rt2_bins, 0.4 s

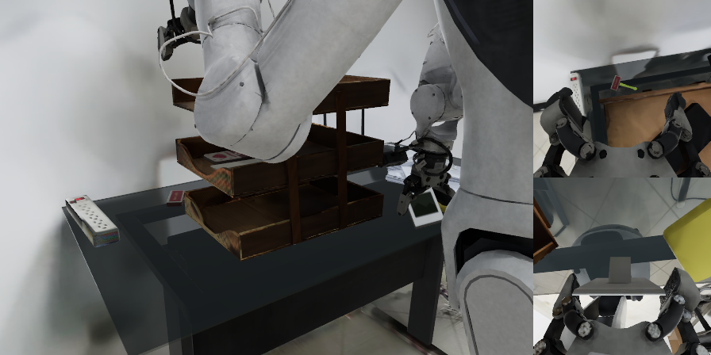R 252 -153 23, 8 -1 -100, -12 -99 0, 119. L 558 244 368, 81 -12 -58, -14 -99 1, 120. Camera -272 606 389, 79 -52 -32, -55 -84 -1

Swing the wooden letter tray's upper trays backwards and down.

0 127 128 139 128 128 128 0 128 128 128 128 128 128 0
